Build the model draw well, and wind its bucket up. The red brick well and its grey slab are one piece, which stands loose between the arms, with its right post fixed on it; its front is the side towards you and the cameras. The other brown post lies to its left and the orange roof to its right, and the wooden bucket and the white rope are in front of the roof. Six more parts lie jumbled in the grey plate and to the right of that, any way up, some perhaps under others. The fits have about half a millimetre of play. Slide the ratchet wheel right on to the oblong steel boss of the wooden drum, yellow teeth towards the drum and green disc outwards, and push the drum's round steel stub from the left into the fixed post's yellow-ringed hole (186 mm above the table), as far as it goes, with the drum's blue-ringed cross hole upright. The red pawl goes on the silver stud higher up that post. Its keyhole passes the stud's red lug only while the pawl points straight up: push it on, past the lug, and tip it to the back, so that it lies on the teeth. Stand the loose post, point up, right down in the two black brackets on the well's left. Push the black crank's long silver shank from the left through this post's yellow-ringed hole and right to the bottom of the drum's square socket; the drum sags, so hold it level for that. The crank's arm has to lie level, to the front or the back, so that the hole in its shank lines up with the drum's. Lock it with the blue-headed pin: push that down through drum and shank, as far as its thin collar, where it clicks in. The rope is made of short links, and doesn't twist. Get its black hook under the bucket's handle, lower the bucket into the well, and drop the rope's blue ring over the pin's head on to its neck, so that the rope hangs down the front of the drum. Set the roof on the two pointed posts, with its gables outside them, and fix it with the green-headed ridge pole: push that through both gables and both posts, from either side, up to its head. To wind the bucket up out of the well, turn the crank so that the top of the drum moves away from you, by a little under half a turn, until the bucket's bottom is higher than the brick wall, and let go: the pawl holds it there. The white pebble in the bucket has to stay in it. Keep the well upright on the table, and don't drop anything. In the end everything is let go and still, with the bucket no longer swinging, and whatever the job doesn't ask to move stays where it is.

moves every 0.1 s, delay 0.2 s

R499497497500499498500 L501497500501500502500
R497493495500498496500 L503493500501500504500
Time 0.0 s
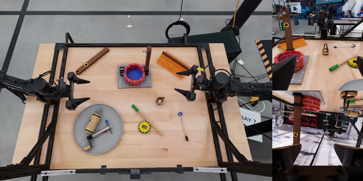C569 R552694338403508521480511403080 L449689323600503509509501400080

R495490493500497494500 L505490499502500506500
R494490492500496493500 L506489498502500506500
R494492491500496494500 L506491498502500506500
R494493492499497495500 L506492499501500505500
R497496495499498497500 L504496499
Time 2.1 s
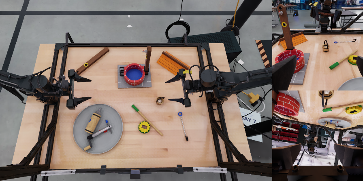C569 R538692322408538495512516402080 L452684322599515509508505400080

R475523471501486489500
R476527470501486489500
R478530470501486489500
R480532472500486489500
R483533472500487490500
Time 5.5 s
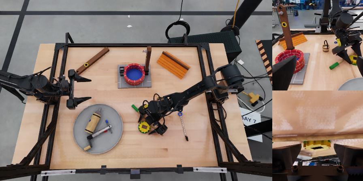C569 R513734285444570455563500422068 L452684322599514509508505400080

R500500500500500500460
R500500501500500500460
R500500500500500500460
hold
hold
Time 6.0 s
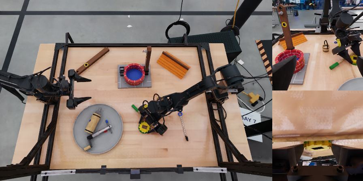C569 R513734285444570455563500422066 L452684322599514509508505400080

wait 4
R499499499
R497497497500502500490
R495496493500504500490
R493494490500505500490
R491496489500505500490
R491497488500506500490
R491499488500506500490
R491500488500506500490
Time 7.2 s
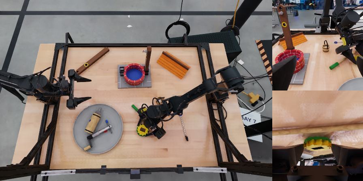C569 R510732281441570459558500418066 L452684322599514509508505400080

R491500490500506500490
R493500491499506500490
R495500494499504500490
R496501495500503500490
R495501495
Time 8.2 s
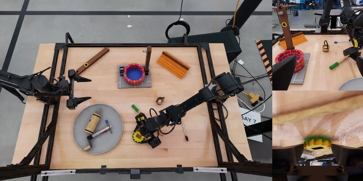C569 R504733273437570466547500412066 L452684322599514509508505400080

R499501499500501500515
R499500499500500500513
hold
R500499500498497503500
R500498500496495506500
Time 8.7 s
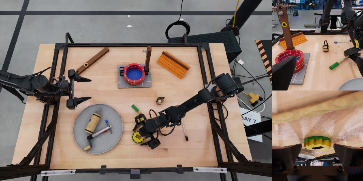C569 R504734273436569467545500411079 L452684322599514509508505400080

R500498500494491510500
R500498498492488513500
R500499498491487513500
R501500498491488513500
R502500499494491510500
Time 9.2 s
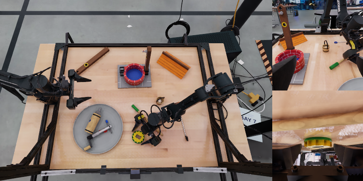C569 R503733272432553450559499419079 L452684322599514509508505400080

R502501500496494507500
R501500499498497503500
hold
hold
hold
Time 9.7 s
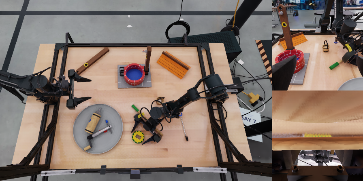C569 R503732271432542440566500425079 L452684322599514509508505400080

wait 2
R500501501500499500500
R500504501
R500503500500498499460
R500501499500499500460
R500499499500499500460
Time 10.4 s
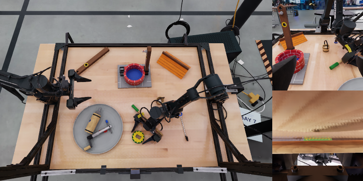C569 R504733272433543439567499426067 L452684322599514509508505400080

R501500499500500500460
R500499499500500500460
R500500500500500500460
hold
hold
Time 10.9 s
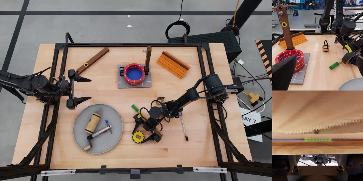C569 R504733272433543439567499426066 L452684322599514509508505400080

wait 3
R497490505496503499490
R491470516488508496490
R487453525481512494490
R489458523483510495490
R496480512492505498490
R500495503
hold
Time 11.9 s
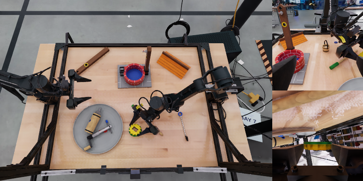C569 R499719280427535441556479420066 L452684322599514509508505400080

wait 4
R500500500499500499490
R499499501496499496490
R497497502492499493490
R496495503487499488490
R496494504484500484490
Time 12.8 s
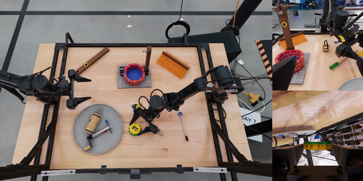C569 R499718280429534438555472421066 L452684322599514509508505400080

R497491506482500481490
R498489507480499478490
R498486508478499476490
R499484511477499475490
R500482512477499474490
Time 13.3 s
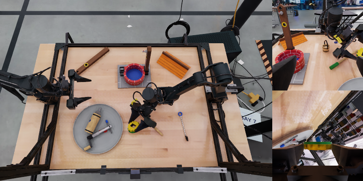C569 R497714283441535427538433437066 L452684322599514509508505400080

R501480513478499473490
R503479514479498473490
R504479514480498475490
R503478514482498478490
R504481513485498480490
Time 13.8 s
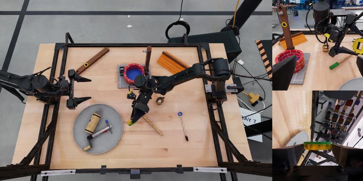C569 R498705289455529416505406465066 L452684322599514509508505400080

R504484511488498483490
R503488509490499487490
R502493505494499492490
R501497502498500497490
hold
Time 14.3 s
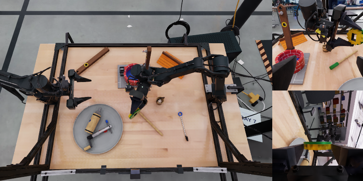C569 R500697294464521409476404488066 L452684322599514509508505400080

hold
hold
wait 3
L500500499501500501500
L501503498503501504500
L502504495506503507500
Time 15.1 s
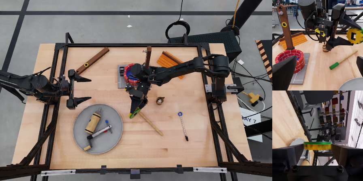C569 R500697294463521409477404487066 L452684322599515509508505400080

L503508492509504511500
L504510488512505513500
L504512485514507516500
L504514484517508519500
L503516483520510521500
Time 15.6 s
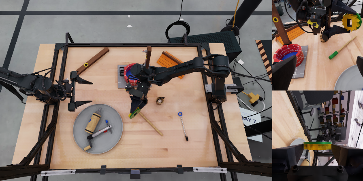C569 R500697294463521409477404487066 L454688318595530506500519402080

L502519481522512522500
L501519480524514523500
L500520478525516524500
L498521478527518525500
L496521478528519525500
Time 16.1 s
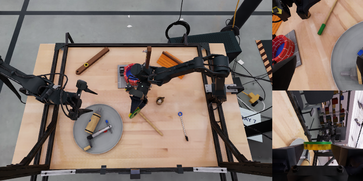C569 R500697294463521409477404487066 L454699307575566506463549421080

L494520478528520524500
L493519479528521524500
L492519480528522524500
L491518481527522524500
L491518482527522523500
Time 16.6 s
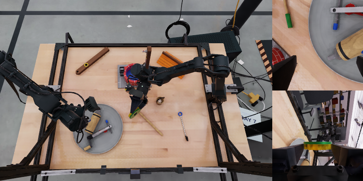C569 R500697294463521409477404487066 L451708298548585520423552463080

L491516482525521521500
L490515484524520520500
L491513486522519519500
L491512488520518518500
L493510489518515515500
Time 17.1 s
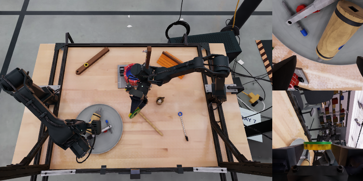C569 R500697294463521409477404487066 L447716290526586544403522513080

L494509490516513513500
L494507493513510510500
L496505495509507507500
L498503497505504504500
L499501499502502502500
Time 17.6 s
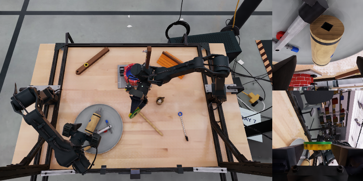C569 R500697294463521409477404487066 L443720285518577561407493537080

hold
hold
hold
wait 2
L501501500500500500484
L502503502500500500484
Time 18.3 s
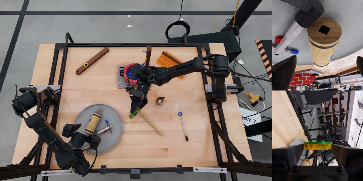C569 R500697294464521409477404487066 L443721285518575563409489539080

L502506505500500499490
L503508506
L503507504
L502506504500501499500
L502506505
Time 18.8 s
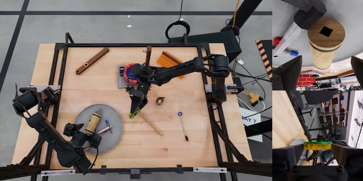C569 R500697294464521409477404487066 L444723287519575563408490539065

L502506505
L502505503
L501504503
L501505503
L501505504
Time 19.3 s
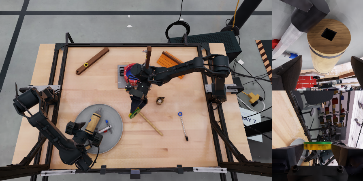C569 R500697294464521409477404487066 L445726288520575563409491540065

L501504503
L501504503
L501503502
L501503502
L501503503
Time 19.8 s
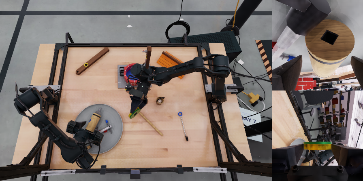C569 R500697294464521409477404487066 L445728290520575563409491540065

L501504504
L501504503
L501504503
L500503502
L500504502
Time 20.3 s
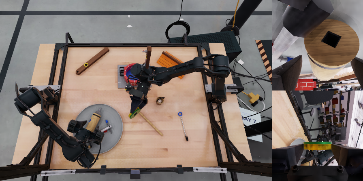C569 R500697294464521409477404487066 L445729291520575563409491540065

L501504502
L501503502
L500501501500500500460
L500501501500500500460
L500501500500500500460
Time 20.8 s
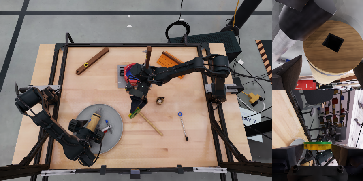C569 R500697294464521409477404487066 L446730292520575563409491540053

L500500500500500500460
L500500501500500500460
L500501500500500500460
hold
hold
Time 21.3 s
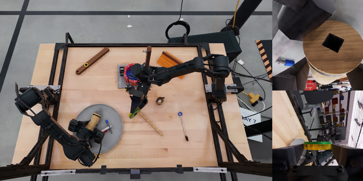C569 R500697294464521409477404487066 L446730292520575563409491540044

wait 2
L500499501499499499490
L502496502497495496490
L504494505494491492490
L507490507490486487490
L509486509488482483490
L510483511486477481490
L511481513484474478490
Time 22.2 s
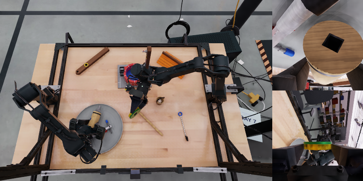C569 R500697294464521409477404487066 L448728294521578558404506527044

L511479516482472476490
L510478518480470475490
L511476520479468474490
L509476521479468474490
L508476522479468474490
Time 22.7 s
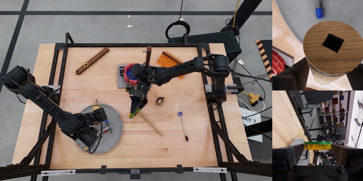C569 R500697294464521409477404487066 L453718302529584546415544473044

L507476522478468475490
L505477522478469476490
L504478522479471477490
L502480521481473478490
L502481518483477480490
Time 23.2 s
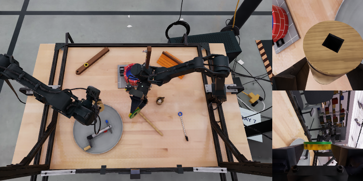C569 R500697294464521409477404487066 L457706314545582536474550417044

L500484515485481483490
L500487513487484486490
L499490510490488490490
L500494506494493494490
L500497502498497497490
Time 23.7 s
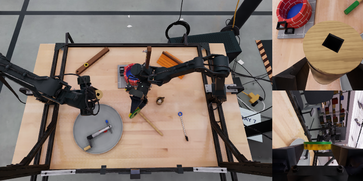C569 R500697294464521409477404487066 L458699320555577533513531406044

hold
L500498499
hold
hold
hold
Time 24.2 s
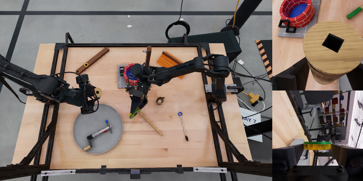C569 R500697294464521409477404487066 L458698321557575533518528406044

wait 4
L501500500
L503501499497498498490
L506503498493495496490
L509505497489492494490
L512506496485489492490
L514506495482487490490
L516506493479486489490
L518506493477485488490
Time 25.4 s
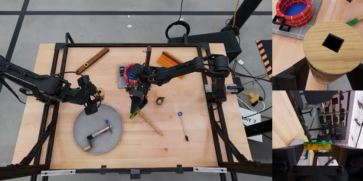C569 R500697294464521409477404487066 L462699320560575528533509406044

L519506494475484487490
L519505495473483487490
L519503495471483487490
L519503495470484487490
L519501496470485487490
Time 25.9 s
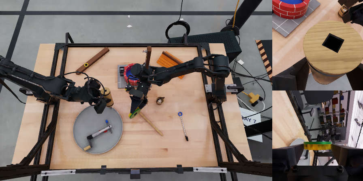C569 R500697294464521409477404487066 L472702317571568516556458429044

L518500497469485488490
L516498498469486488490
L514497499470487489490
L513496500471489489490
L511495501472490490490
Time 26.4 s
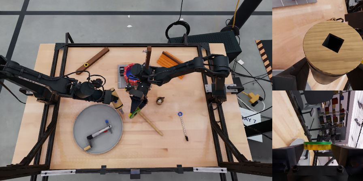C569 R500697294464521409477404487066 L481701317583556504556420478044

L509495501474492491490
L507495501477494492490
L505495501480495493490
L504495501483496495490
L503495501486497496490
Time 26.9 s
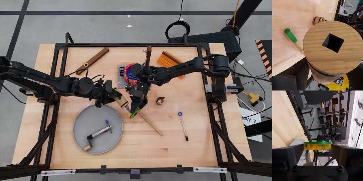C569 R500697294464521409477404487066 L485699318590543496543412519044

L502498500489498497490
L501499500494499498490
hold
hold
hold
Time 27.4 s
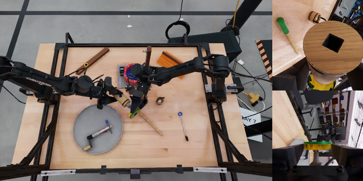C569 R500697294464521409477404487066 L486697318593537494537415538044

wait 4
L501499499
L501499498
L503497495500502499490
L505497494
L506497494
L506498492
L505499495
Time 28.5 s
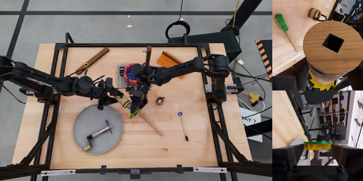C569 R500697294464521409477404487066 L487697316593537491537415537044

L505498495
L504499496
L505498495
L504498496
L504499497
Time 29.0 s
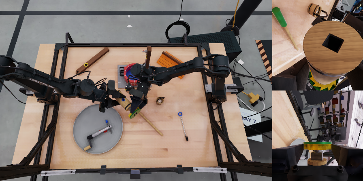C569 R500697294464521409477404487066 L490697313593537491537415536044

L503500497
L503499497
L503498496
L504498496
L504499496
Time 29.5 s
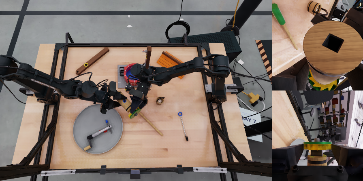C569 R500697294464521409477404487066 L491697311593537491537414536044

L503499496
L503500497
L503499497
L503499497
L503499497
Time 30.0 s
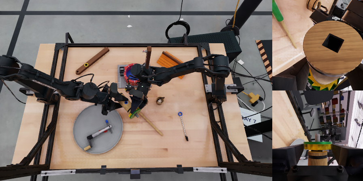C569 R500697294464521409476404487066 L493696309593536491537414536044

L504499497
L502500499
hold
hold
hold
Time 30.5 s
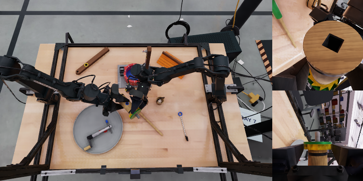C569 R500696294465520409476404488066 L494696308593537491537415537044

R500500500500500500515
R500500500500500500515
R500500499500500500513
R501501498
R502501499
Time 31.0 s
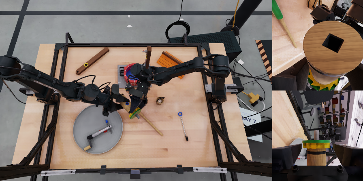C569 R500696294463521409477404487078 L494697308592537491538415536044

hold
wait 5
R499500501
R497499504503503501500
R496498508507506502500
R496499512510509503500
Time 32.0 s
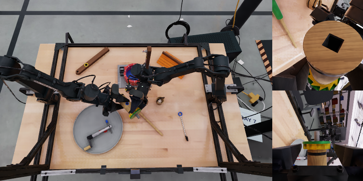C569 R500696294464521409476404487079 L494697308593537492537415536044

R497500517514510504500
R499500522518511504500
R502501527521512503500
R507502531524512502500
R514503534527510501500
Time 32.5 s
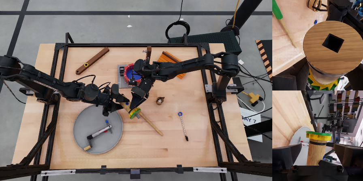C569 R499696304447541426478409465079 L494697308593537492537415536044

R522504536530507499500
R529504538531505497500
R535504539532503495500
R541502540532502493500
R546502538531499490500
